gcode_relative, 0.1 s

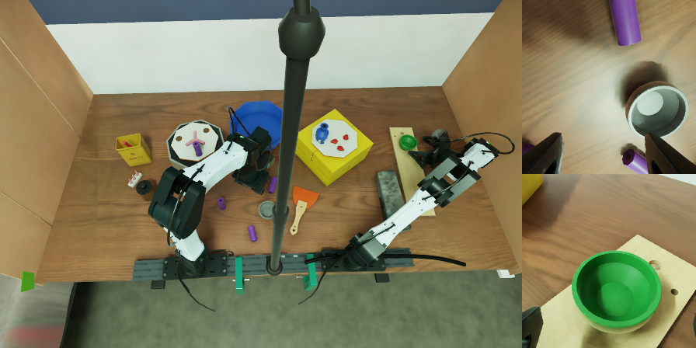R 404 -572 55, 69 58 -43, 64 -77 -1, 91. L 234 54 106, -3 -13 -99, -57 -82 13, 52. Camera -189 46 992, 47 -1 -88, -4 -100 0

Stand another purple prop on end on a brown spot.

T1 G91 G1 X0.0 Y0.0 Z0.0 A0.0 B0.0 C0.0 S92.4
T2 G91 G1 X5.8 Y-9.7 Z-4.7 A2.0 B1.9 C1.3 S52.6
